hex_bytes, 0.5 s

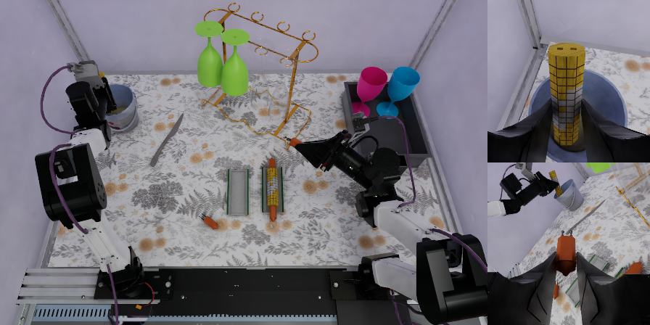R 142 716 466, -75 -9 66, 45 65 61, 20. L -431 784 702, -20 21 96, 98 1 20, 30. Camera 945, -1 86 50, 100 1 0

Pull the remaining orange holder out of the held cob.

800800800800800800FFF67D7FE81D7F48017FDCC4
